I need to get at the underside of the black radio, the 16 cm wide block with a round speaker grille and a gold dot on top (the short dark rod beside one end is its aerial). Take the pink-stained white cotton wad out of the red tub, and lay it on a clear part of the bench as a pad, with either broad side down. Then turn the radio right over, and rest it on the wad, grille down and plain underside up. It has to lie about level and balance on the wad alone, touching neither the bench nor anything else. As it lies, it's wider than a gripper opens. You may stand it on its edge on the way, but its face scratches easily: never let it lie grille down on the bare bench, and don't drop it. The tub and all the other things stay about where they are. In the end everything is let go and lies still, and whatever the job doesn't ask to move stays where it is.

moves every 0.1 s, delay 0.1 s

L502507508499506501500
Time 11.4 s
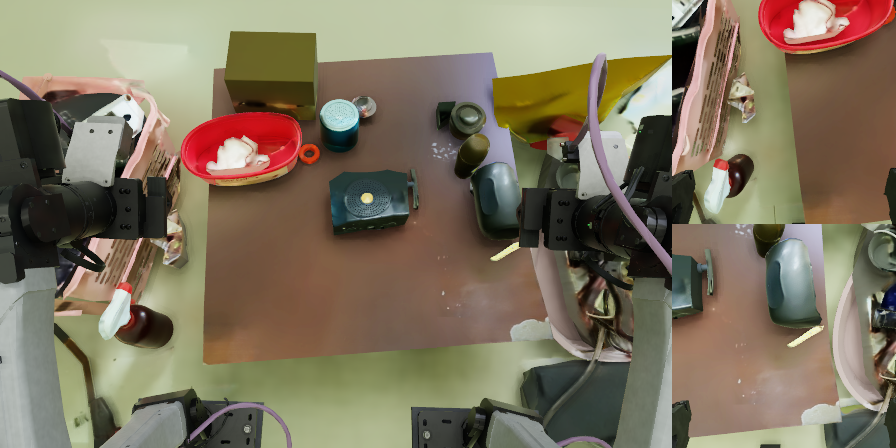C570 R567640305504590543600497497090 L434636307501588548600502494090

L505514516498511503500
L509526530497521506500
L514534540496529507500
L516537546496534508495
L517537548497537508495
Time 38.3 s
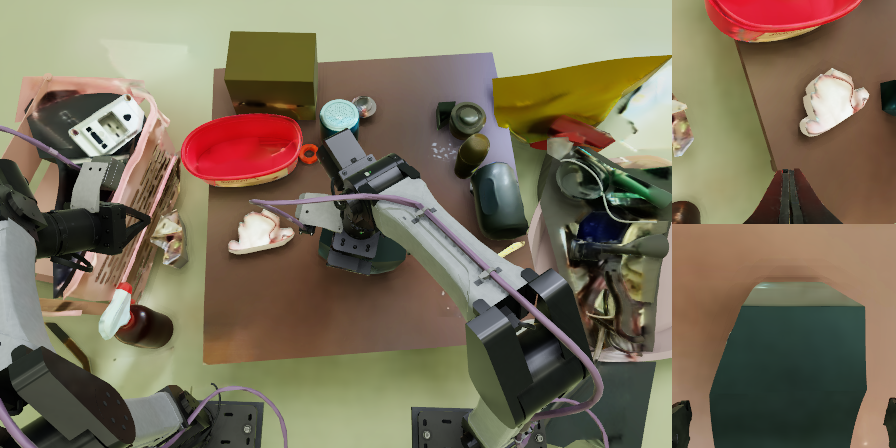C570 R503690311488599509521494598089 L424669312544578544590463475000

R502503500
hold
hold
hold
hold
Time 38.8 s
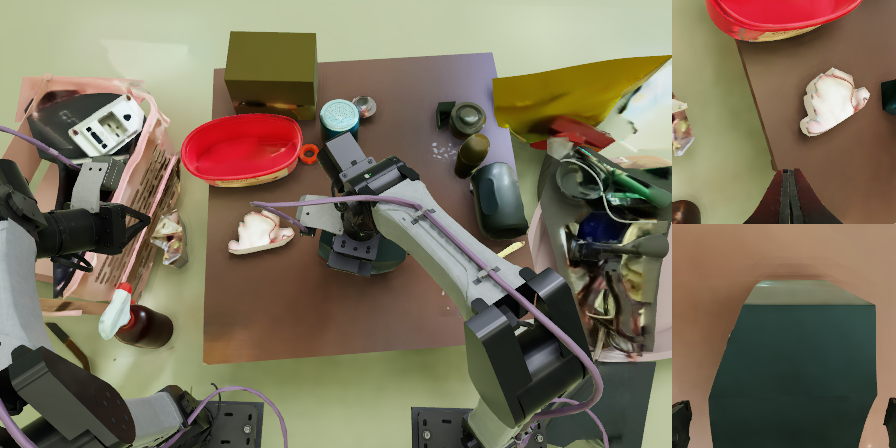C570 R503691310488599509521494598089 L424669312544578543590463475000

hold
R500500499499500500460
R500500499499500500460
R500500499499500500475
R500500499499499500483
R500500499499499500483
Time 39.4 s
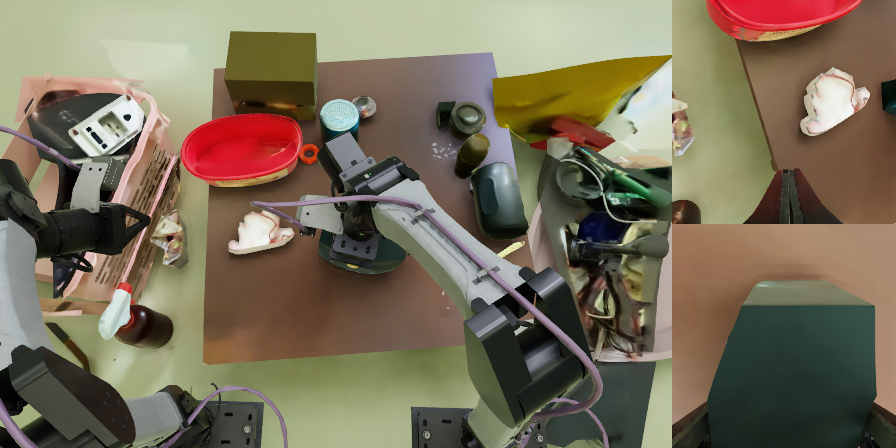C570 R503691310488599509521494598063 L424669312544579543590463475000

R500500499499499500483
R500490499
R500480499
R500467499498500502490
R499453500499501505490
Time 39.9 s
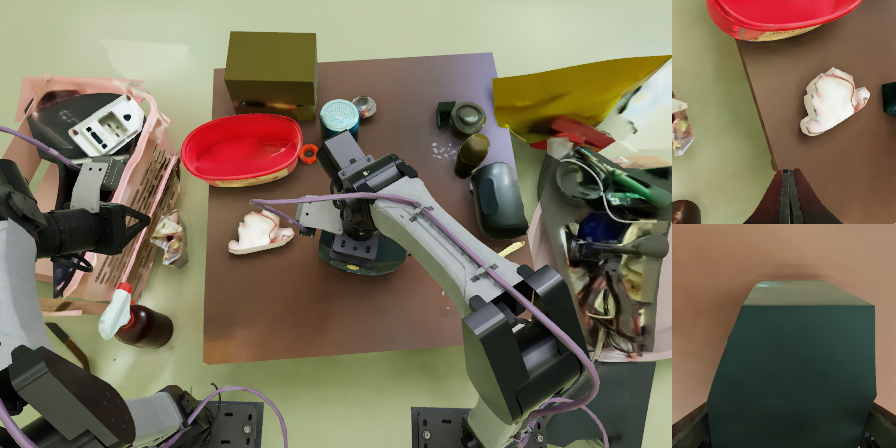C570 R503690310489599506520497598063 L424669312544579543590463475000

R496447506502499508490
R493447508505497511490
R487454512514493509490
R481459516523490507490
R475459525534488505490
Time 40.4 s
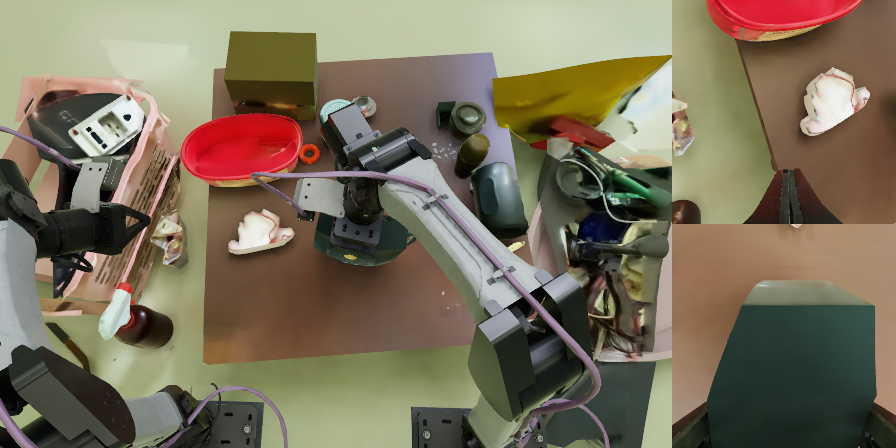C570 R502680312483598505517498598063 L424669312544579543590463475000

R470457534543487505490
R467455541547488506490
R467453546549491506490
R466448548550493507490
R465442547551495508490
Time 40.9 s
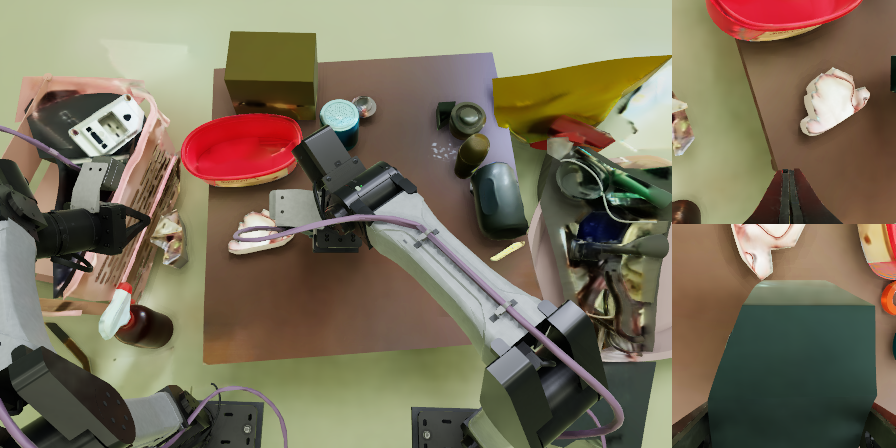C570 R493678316480592534499465594063 L424669312544579543590463476000

R465434544551497510490
R465428542551499512490
R466423539550501514490
R467419536550503515490
R469417532549505516490
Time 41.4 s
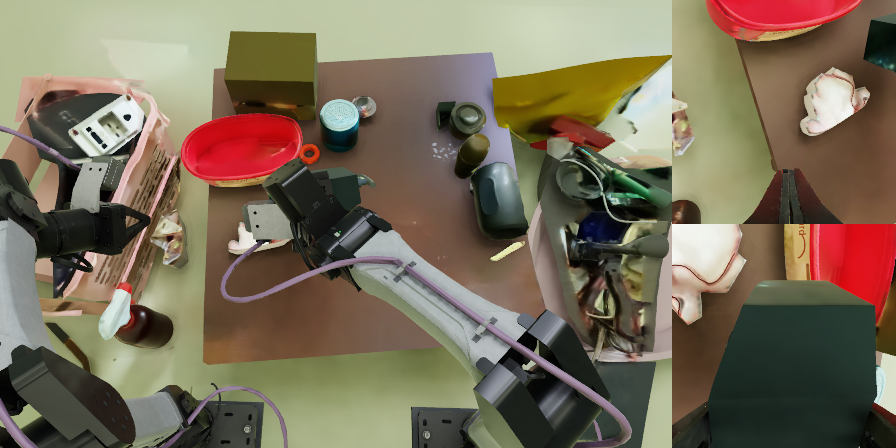C570 R483679322475574562488434574063 L424669312544579543590463476000

R470415528548506517490
R473415523547508519490
R475417520545510520490
R479424515542512521490
R482430511540513521490
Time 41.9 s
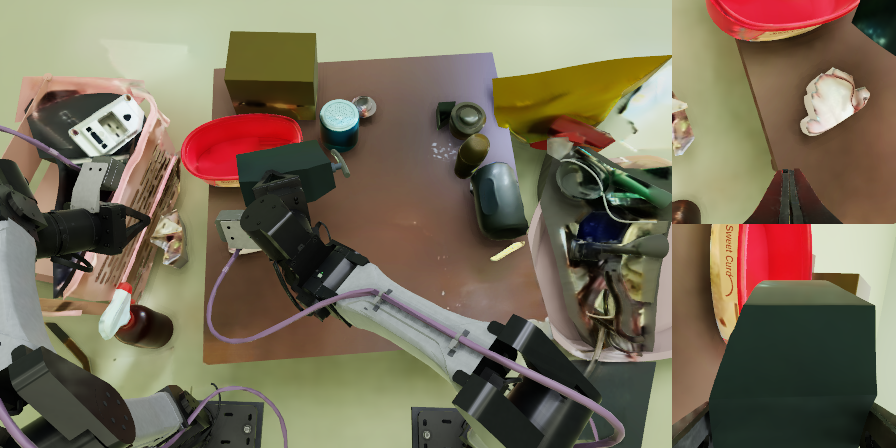C570 R473674324470547583488412546063 L424669312544579543590463476000

R486438506536514521490
R490441501534515522490
R491449496530514521490
R493457492526512520490
R493471487521510517490
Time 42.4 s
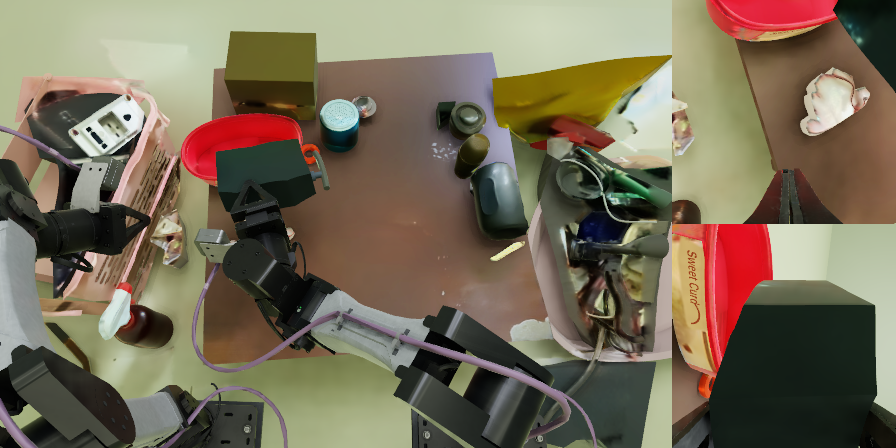C570 R465677321473525593490403523063 L424669312544579543590463476000

R494484484517508514490
R494489484513506512490
R495490486510504510490
R497479493509504512490
R498470498510505514490
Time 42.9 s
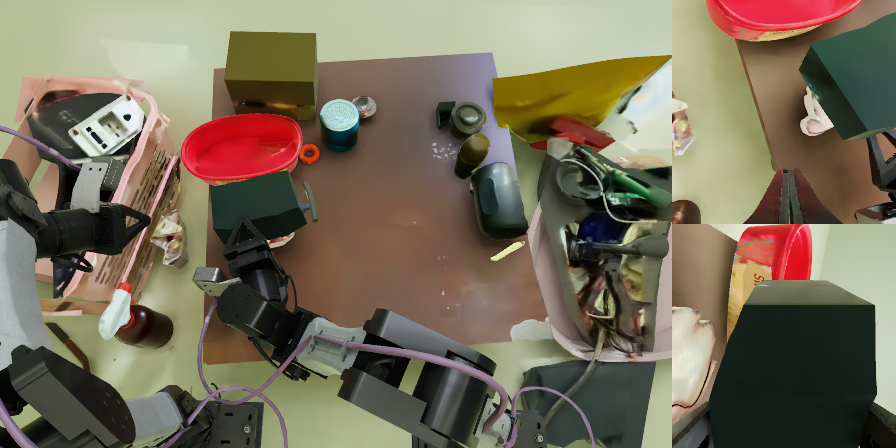C570 R462691313472524593481404519063 L424669312544579543590463476000

R499461503511506516490
R499458505511507517490
R500457505510507517490
R500457505510507517490
R500457505510507517490
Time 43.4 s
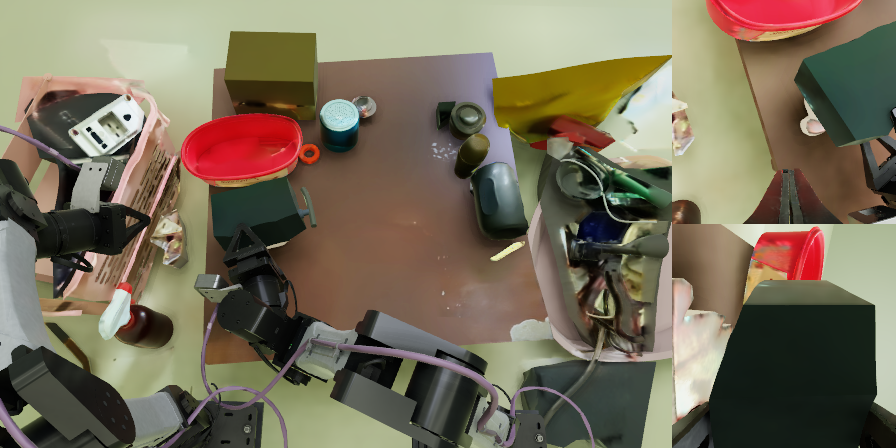C570 R462693311472524593480404519063 L424669312544579543590463476000

R500457505510507517490
R499459505510506517490
R499462505508505515490
R498466505507503514490
R497472503505502511490
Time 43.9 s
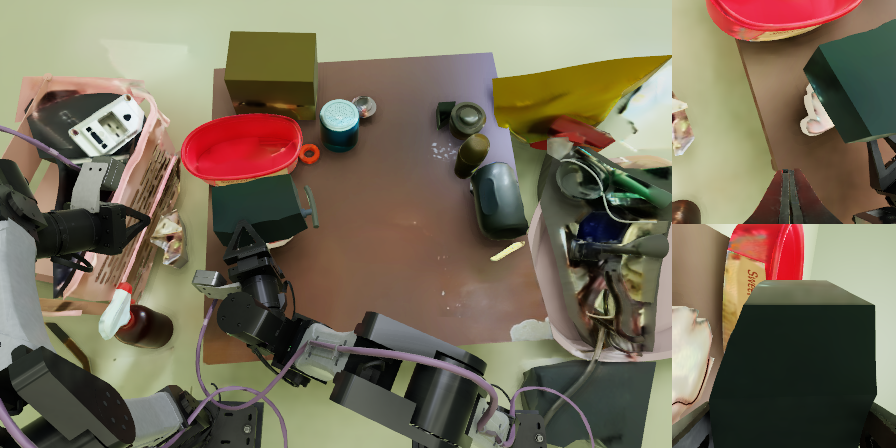C570 R462689312475518595486402515063 L424669312544579543590463476000

R496476502504500510490
R496483502503500507490
R496491501501499504490
R497498500
R497501500
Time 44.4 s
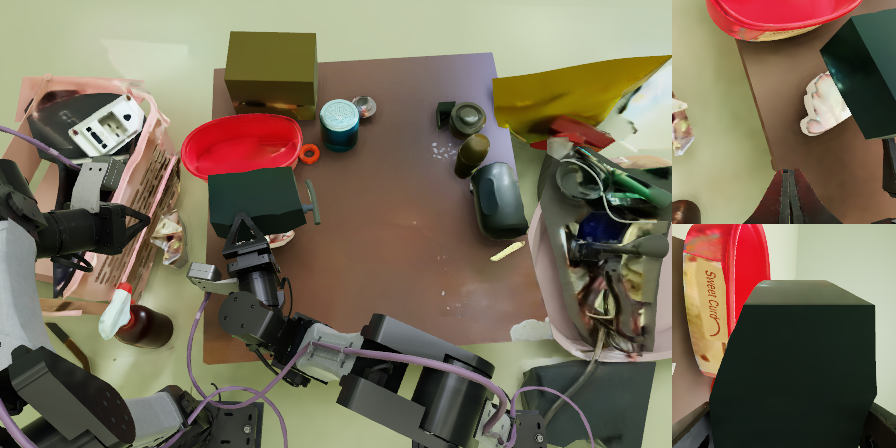C570 R462683313476512596495401511063 L424669312544579543590463476000

R497501500
R497506500
R497513499
R497524499
R496534498
R497544498
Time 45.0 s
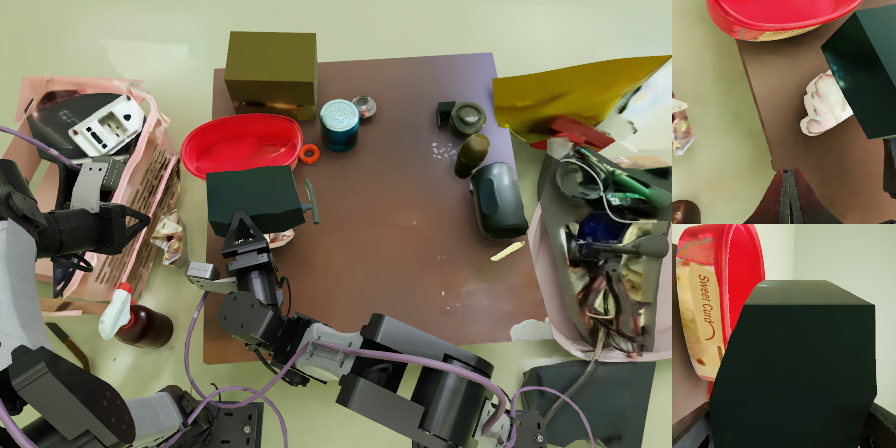C570 R461682313476510596498401510063 L424669312544579543590463476000

R497548497498499496490
R498541497499499497490
R499534497
R499527498
R499525499
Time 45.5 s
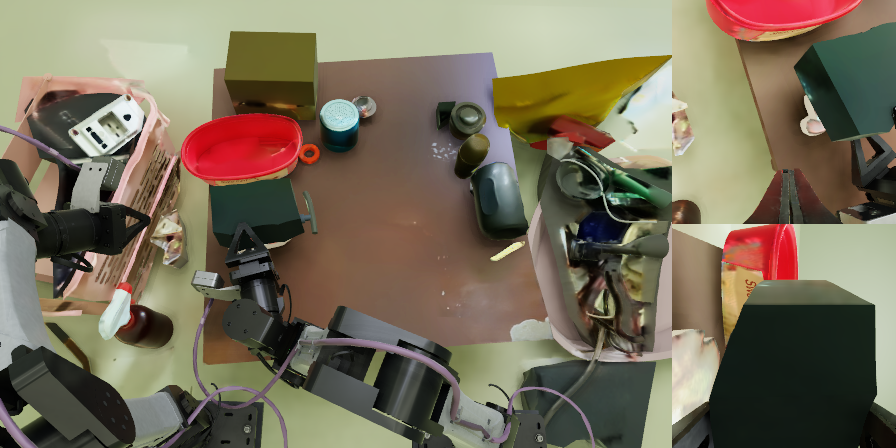C570 R460694313475511596496401511063 L424669312544579543590463476000

R500522499
R501522498
R502520498499500497490
R502520498499500496490
R503520498498500496490
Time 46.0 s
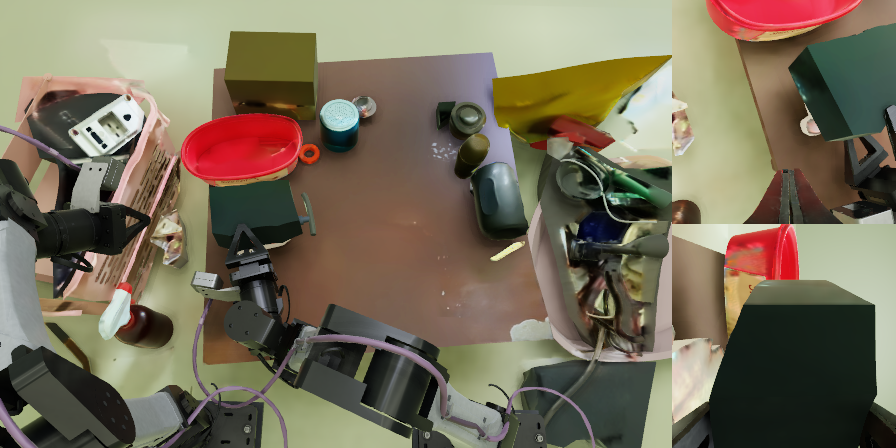C570 R459695313475510596499400509063 L424669312544579543590463476000

R503520498498500496490
R503520498498500495490
R503520498498500495490
R503518498498500496490
R503512498499500497490
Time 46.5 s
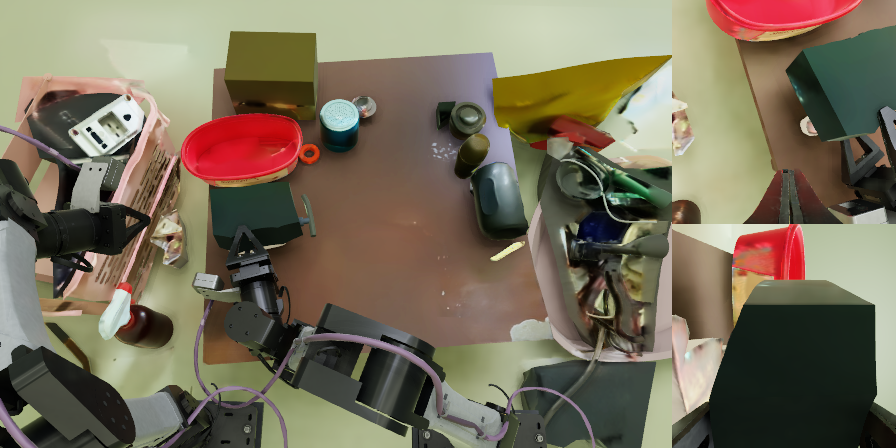C570 R460698313475511596497401510063 L424669312544579543590463476000

R502506499
R502503499
R502503499
R502502499
R502502499
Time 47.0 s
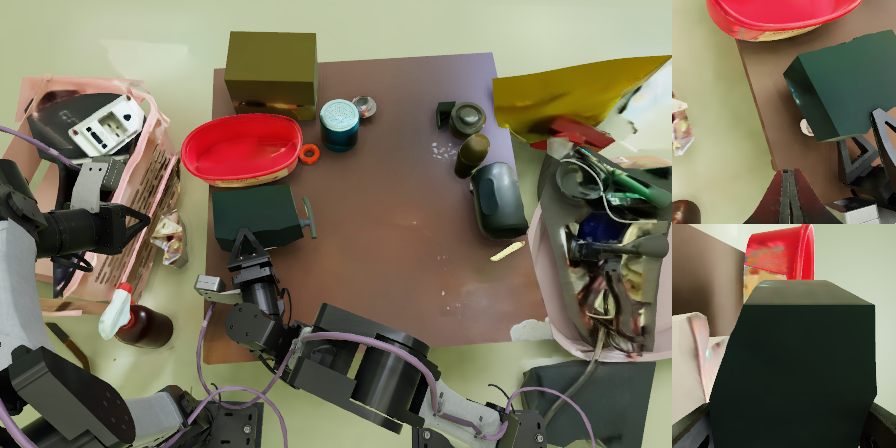C570 R460700312475511596496401511063 L424669312544579543590463476000

R502502499
R502502500
R502502500
R502502500
R501502500
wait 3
R501502500496500498514
R500504500493500498514
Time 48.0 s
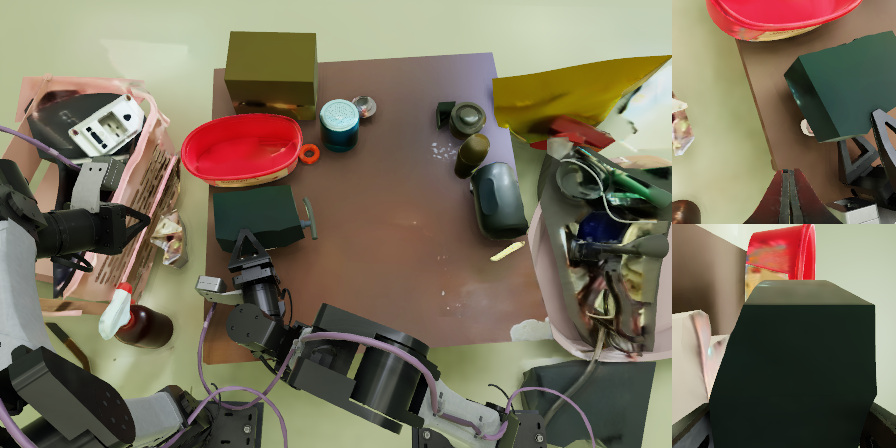C570 R460700312475512596496401511064 L424669312544579543590463476000

R500505500490500496525
R500506500487499495514
R499505501489499496507
R499507500491498496500
R501508490493498496500
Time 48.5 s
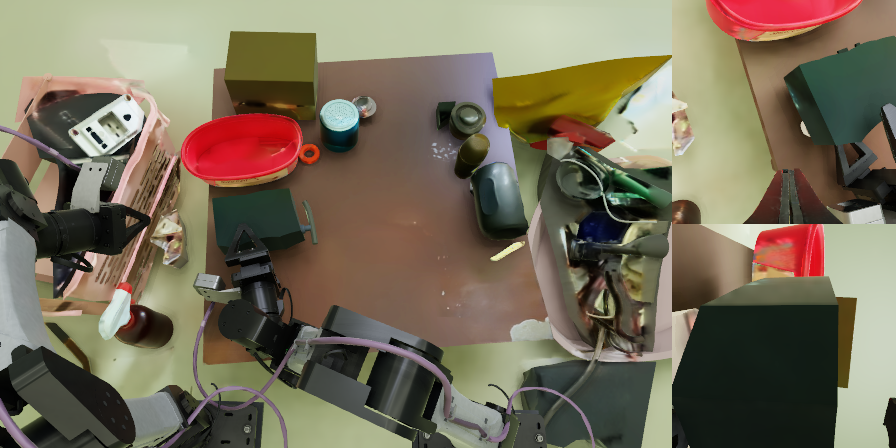C570 R460699312476518595495402517089 L424669312544579543590463476000

R504506482494498496500
R507504475495498497500
R509505470496499496500
R510494472493499495500
R512482475490500494500
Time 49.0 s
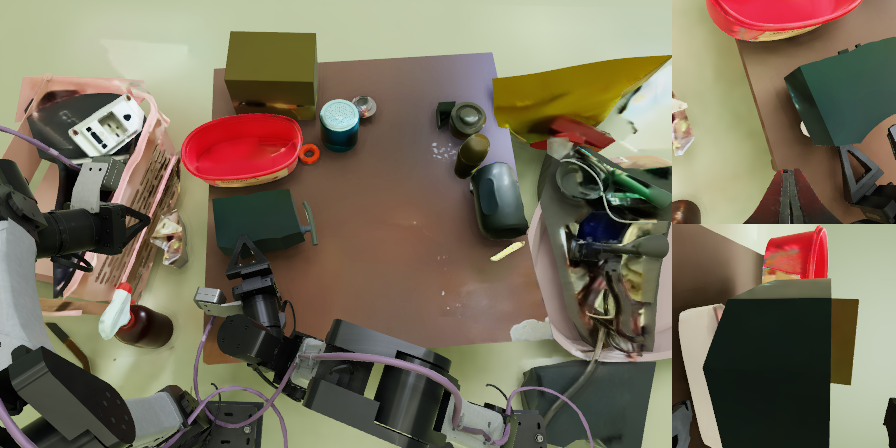C570 R461699305474520595495402520089 L424669312544579543590463476000

R513467477486501493500
R514463477483501491500
R514485482485501489500
R514507488488500487500
R515527492490500485500
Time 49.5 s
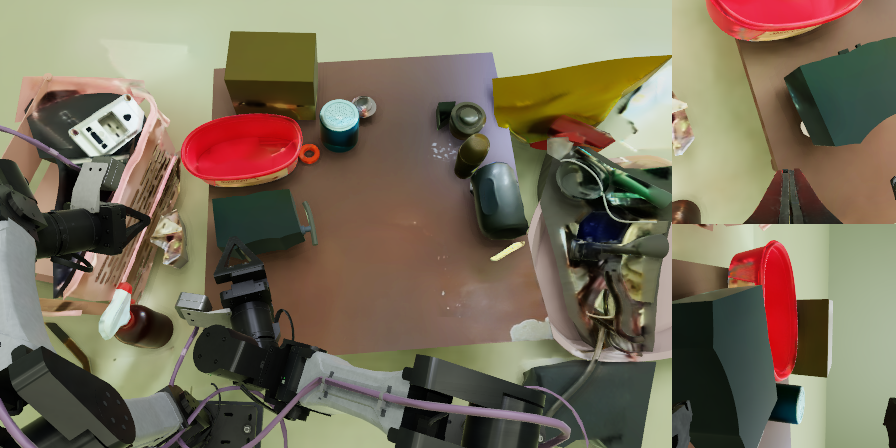C570 R461679298473526593501404528089 L424669312544579543590463476000

R513529493492499486500
R510523494493499489500
R508519495494499491500
R507517495495499492500
R505513496496499493500
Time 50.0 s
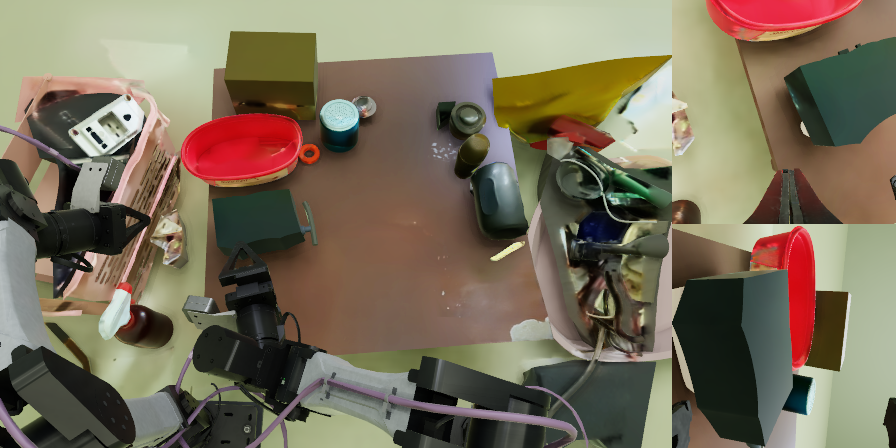C570 R463683297476533591494406533089 L424669312544579543590463476000

R504510497497499495500
R502507498498499496500
R501503499
hold
hold
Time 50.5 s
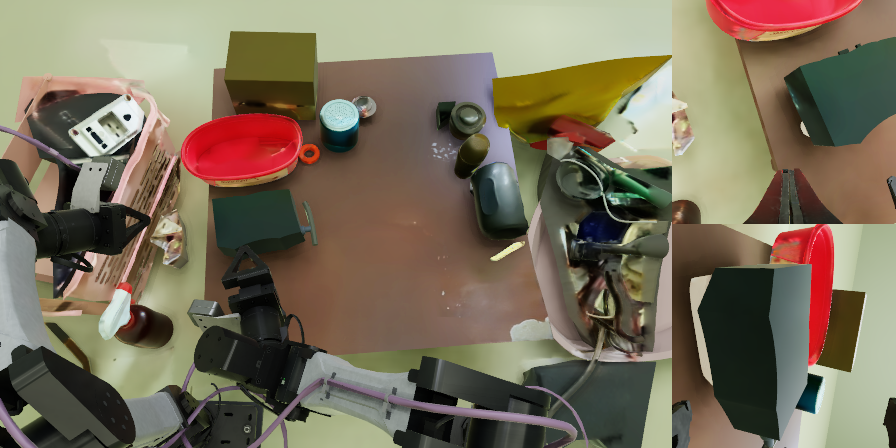C570 R465686296477538590489407536089 L424669312544579543590463476000

hold
hold
hold
hold
hold
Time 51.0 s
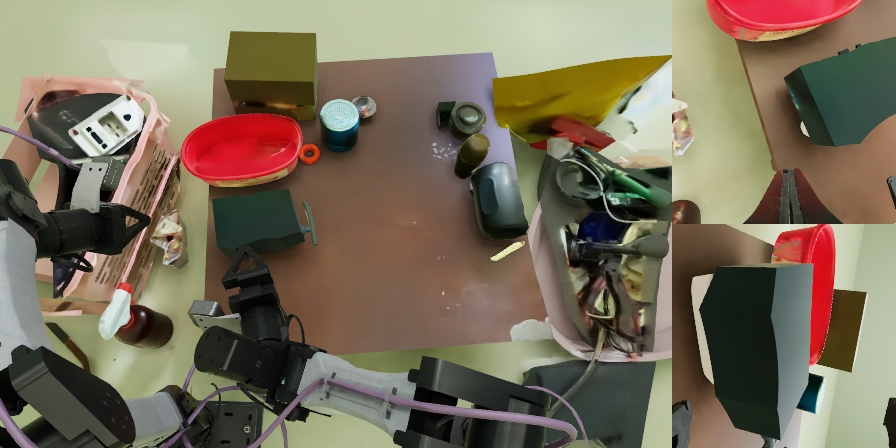C570 R465686296477538590488407536089 L424669312544579543590463476000

hold
hold
hold
hold
hold
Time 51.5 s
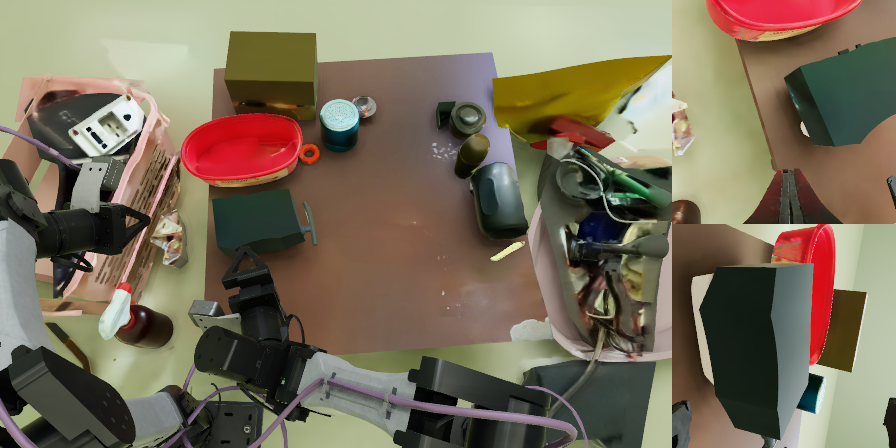C570 R465686296477538590488407536089 L424669312544579543590463476000

hold
hold
hold
hold
hold
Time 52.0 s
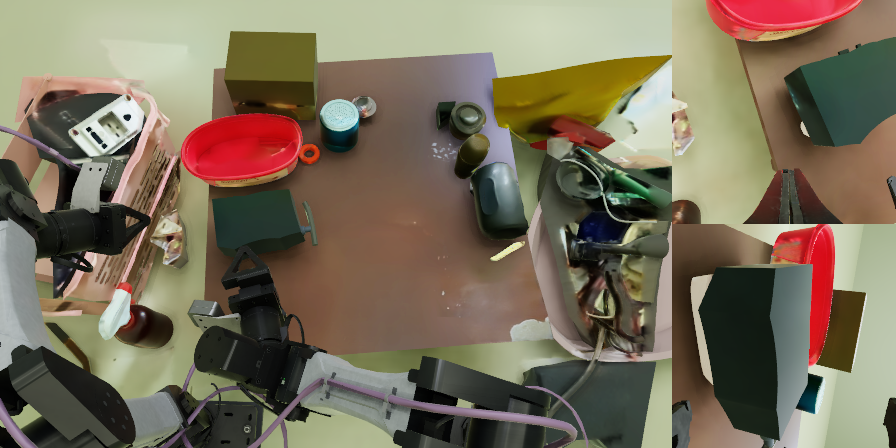C570 R465686296477538590488407536089 L424669312544579543590463476000

done
